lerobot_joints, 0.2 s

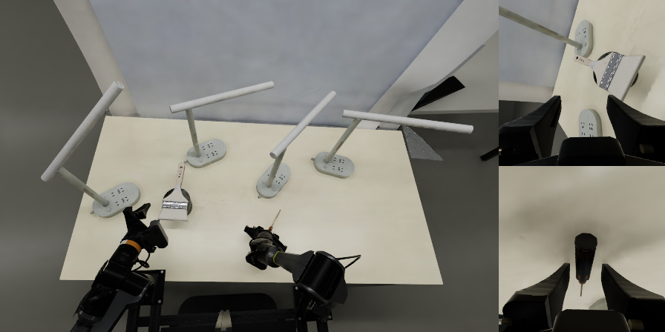R joints 55 102 -36 -51 36 -53, 215 -124 19, 42 -20 -89, 40 92 -1, 39. L joints -21 29 -26 17 38 46, 200 265 220, 83 -9 -55, -54 -37 -76, 59. Camera 0 9 1066, 43 -4 -90, 8 -99 8
{"right_j1.pos": 55.4, "right_j2.pos": 102.3, "right_j3.pos": -36.1, "right_j4.pos": -51.0, "right_j5.pos": 35.6, "right_j6.pos": -52.5, "right_grip.pos": 39, "left_j1.pos": -21.1, "left_j2.pos": 28.9, "left_j3.pos": -26.0, "left_j4.pos": 16.8, "left_j5.pos": 38.5, "left_j6.pos": 45.6, "left_grip.pos": 60}

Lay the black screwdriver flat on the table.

{"right_j1.pos": 54.9, "right_j2.pos": 102.8, "right_j3.pos": -35.7, "right_j4.pos": -51.7, "right_j5.pos": 34.7, "right_j6.pos": -50.8, "right_grip.pos": 38, "left_j1.pos": -21.1, "left_j2.pos": 28.9, "left_j3.pos": -26.0, "left_j4.pos": 16.8, "left_j5.pos": 38.4, "left_j6.pos": 45.6, "left_grip.pos": 60}
